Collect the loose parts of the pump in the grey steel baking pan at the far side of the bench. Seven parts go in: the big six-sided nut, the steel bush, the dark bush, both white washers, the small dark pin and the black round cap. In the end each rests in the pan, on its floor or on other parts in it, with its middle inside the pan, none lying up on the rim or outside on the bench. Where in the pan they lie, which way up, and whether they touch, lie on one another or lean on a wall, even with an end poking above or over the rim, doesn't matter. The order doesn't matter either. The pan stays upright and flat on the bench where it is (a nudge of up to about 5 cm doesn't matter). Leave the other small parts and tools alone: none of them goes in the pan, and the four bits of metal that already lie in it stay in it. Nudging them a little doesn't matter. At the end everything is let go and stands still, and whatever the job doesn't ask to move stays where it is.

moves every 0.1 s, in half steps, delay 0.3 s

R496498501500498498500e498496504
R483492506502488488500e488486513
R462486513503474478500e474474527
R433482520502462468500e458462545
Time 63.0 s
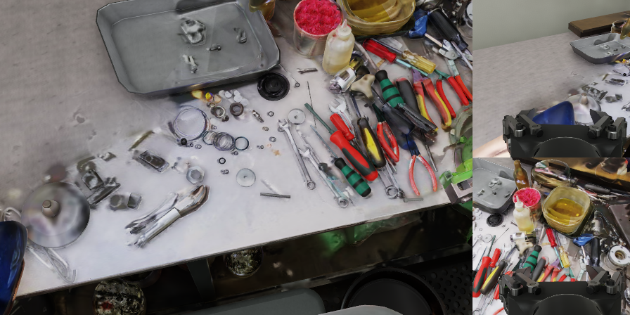C570 R613733390459581541573502569090e632645268 L380732280511554583599503485089e412701142

R406488522501452460500e442456561
R372498522500438456500e428458577
R340518518496426453500e411466593
R309544508494418453500e396480606
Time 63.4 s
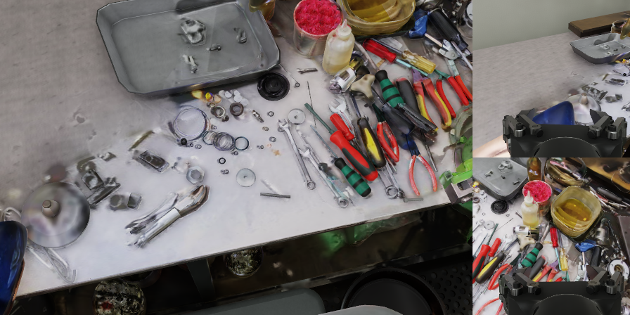C570 R605731393466587535557489582090e627641274 L380732280511554583599503485089e412701142

R281570490492410453500e383498612
R260592467489404456500e375518613
R245610441486402464500e367540610
R243622412485404472500e366560602
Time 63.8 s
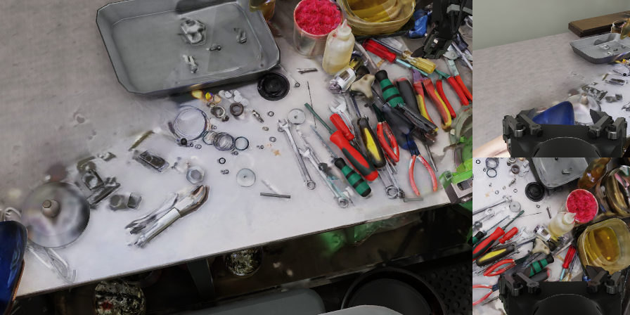C570 R572735395483596521501479598090e609636292 L380732280511554583599503485089e412701142

R248626387485406478500e368576588
R263618367486410484500e374586572
R284604359487420492500e386588556
R312584361488432498500e402584540
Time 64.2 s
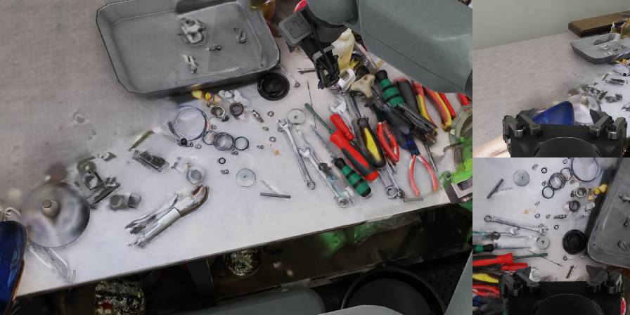C570 R525756382499600508435493576090e585643311 L380732280511554583599503485089e412701142

R349564376490446501500e420574526
R388546399492460503500e442558515
R434526435496476503500e467536508
R476512471498492502500e488516502
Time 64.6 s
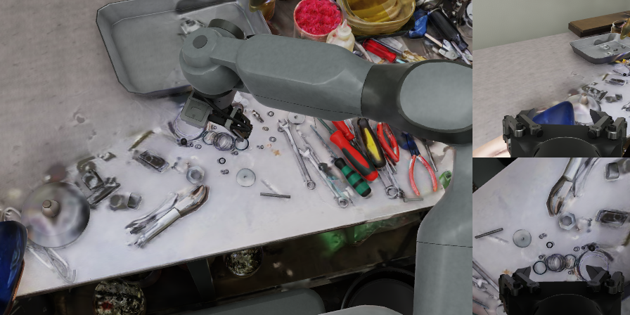C570 R485774357503600501406502533090e564659322 L380732280511554583599503485089e412701142

R495504491
hold
hold
hold
